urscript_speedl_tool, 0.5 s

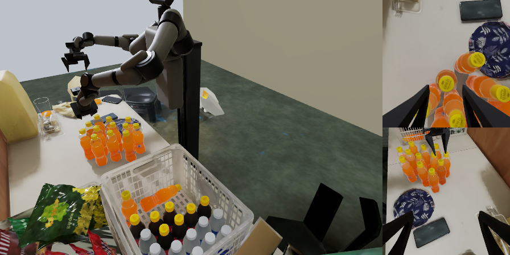R -647 419 1200, 27 56 -78, -94 0 -33, 89. L -518 553 912, -32 85 42, 79 -1 62, 44. Base. Camera 772, 0 56 83, 100 0 0

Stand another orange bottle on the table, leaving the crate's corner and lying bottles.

speedl(in_tool([0.000, 0.000, 0.000, 0.00, 0.00, 0.00]), a=5) # right
rq_move(3) # right
speedl(in_tool([-0.036, -0.028, -0.167, 0.05, -0.03, -0.02]), a=5) # left
rq_move(128) # left
set_base([0.000, 0.000, 0.005])
